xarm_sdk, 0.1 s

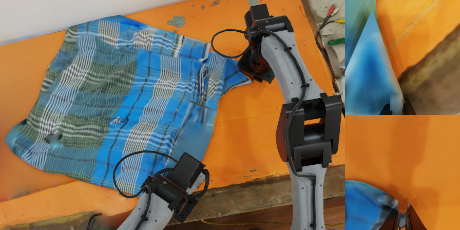R 480 -262 20, -1 -1 -100, -72 -70 1, 9. L 190 37 16, -1 1 -100, -76 -65 0, 9. Camera 151 -38 858, 31 4 -95, -21 -97 -11
right.set_servo_cartesian([479.8, -261.6, 20.0, 179.5, 0.0, -45.7])
right.set_gripper_position(76)
left.set_servo_cartesian([190.2, 37.0, 15.6, -180.0, 0.6, -49.7])
left.set_gripper_position(77)

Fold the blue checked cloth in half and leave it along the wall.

right.set_servo_cartesian([478.5, -259.7, 8.2, 179.5, 0.7, -45.7])
right.set_gripper_position(0)
left.set_gripper_position(0)
